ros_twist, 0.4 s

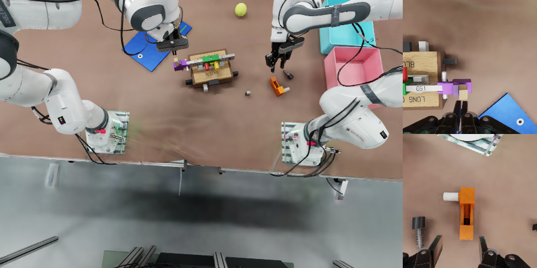R 332 -354 99, -45 -22 -86, -46 89 2, 50. L 304 161 237, 0 0 -100, -25 97 1, 2. Camera -246 9 1035, 22 1 -98, 6 -100 0

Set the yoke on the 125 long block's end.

right_twist: {linear: {x: 0.001, y: -0.001, z: -0.031}, angular: {x: 0.00, y: 0.00, z: 0.00}}
right_gripper: {position: 0.049}
left_twist: {linear: {x: 0.000, y: 0.000, z: 0.000}, angular: {x: 0.00, y: 0.00, z: 0.00}}
left_gripper: {position: 0.002}
